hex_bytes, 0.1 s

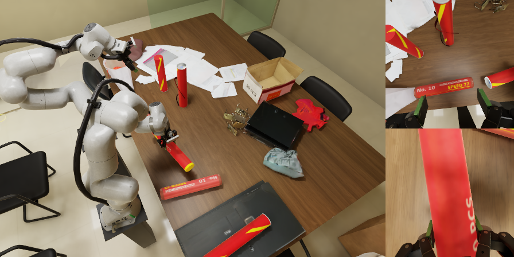R -152 1243 752, 19 95 -24, -78 0 -62, 67. L -364 868 1099, 41 88 23, 47 0 -88, 88. Camera 1363, 0 81 59, 100 0 0

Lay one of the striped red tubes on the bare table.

7D380387F80781A806B2E800800800800800800000
